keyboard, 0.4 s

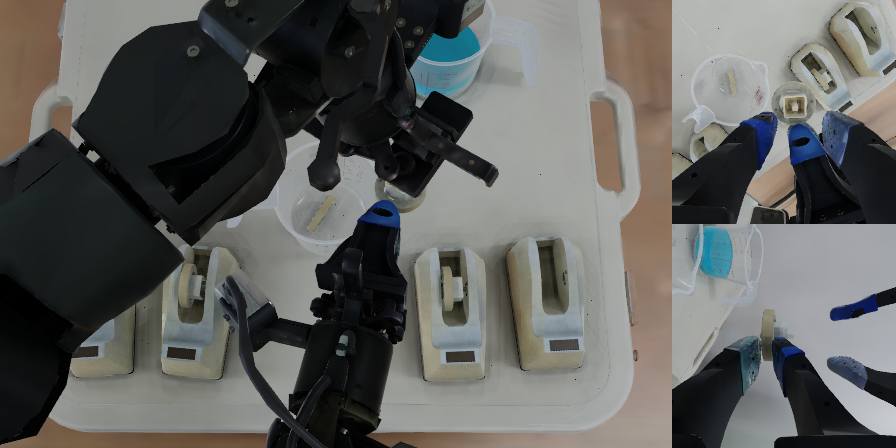R 20 566 176, 23 21 95, -4 -97 23, 6. L 31 521 206, 26 97 5, 78 -18 -59, 30. Camera 733, -3 96 29, 100 3 0

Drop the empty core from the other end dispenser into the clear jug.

R> r2 w1 x6 L> d1
